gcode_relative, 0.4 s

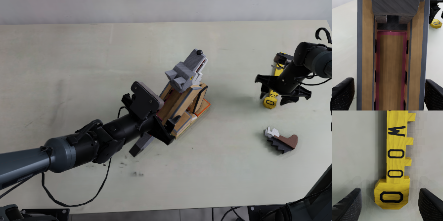R 383 -376 32, 1 1 -100, -38 -92 -1, 61. L 281 -14 154, 59 -61 -53, -72 -69 0, 78. Camera 4 0 717, 44 -3 -90, -2 -100 2

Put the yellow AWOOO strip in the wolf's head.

T1 G91 G1 X0.2 Y0.1 Z-9.5 A0.0 B0.0 C0.0 S62.0
T2 G91 G1 X0.0 Y0.0 Z0.0 A0.0 B0.0 C0.0 S79.5
